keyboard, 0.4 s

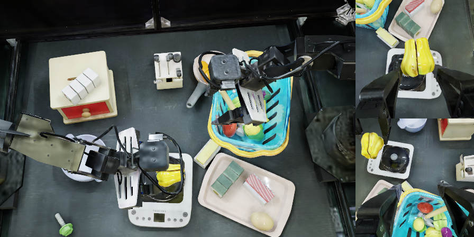R 67 654 309, -65 75 -9, -16 -2 99, 58. L -46 721 182, 62 78 5, 7 0 -100, 47. Camera 890, -1 92 40, 100 1 0

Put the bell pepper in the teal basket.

R> a27 r19 s22 k2 e2 j9 L> d1 r31 w46 i1 l8 x26
